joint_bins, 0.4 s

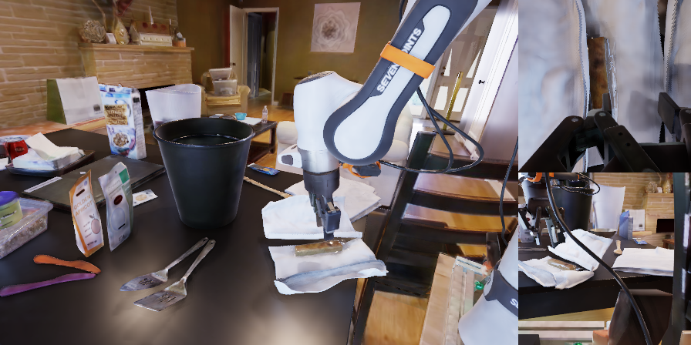R joints -15 -2 12 -158 -16 148 -33, 349 -39 102, -13 -14 -98, -71 70 -1, 49. Camera 161 495 481, 53 -74 -41, -80 -60 3

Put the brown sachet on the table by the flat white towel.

126 136 125 132 125 134 126 142
